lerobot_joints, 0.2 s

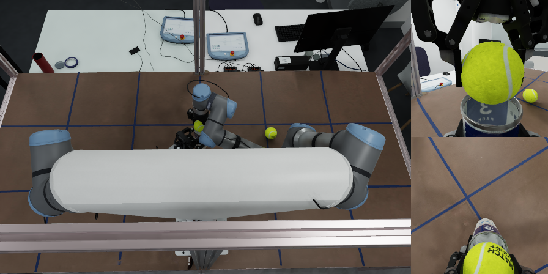R joints 35 -33 96 -112 113 95, 466 -10 248, 1 0 -100, -52 -86 0, 68. L joints -17 -125 -75 -183 -62 -21, 467 -14 172, 68 -70 -23, -72 -70 0, 73. Camera -243 4 1575, 44 -2 -90, -3 -100 1
{"right_j1.pos": 35.5, "right_j2.pos": -32.8, "right_j3.pos": 95.6, "right_j4.pos": -112.1, "right_j5.pos": 112.6, "right_j6.pos": 95.4, "right_grip.pos": 77, "left_j1.pos": -16.7, "left_j2.pos": -124.7, "left_j3.pos": -75.5, "left_j4.pos": -183.1, "left_j5.pos": -61.7, "left_j6.pos": -20.6, "left_grip.pos": 83}

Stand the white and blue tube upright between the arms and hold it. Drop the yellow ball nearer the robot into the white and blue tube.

{"right_j1.pos": 35.2, "right_j2.pos": -32.9, "right_j3.pos": 95.5, "right_j4.pos": -111.9, "right_j5.pos": 112.5, "right_j6.pos": 95.5, "right_grip.pos": 32, "left_j1.pos": -16.7, "left_j2.pos": -124.7, "left_j3.pos": -75.5, "left_j4.pos": -183.0, "left_j5.pos": -61.7, "left_j6.pos": -20.6, "left_grip.pos": 38}
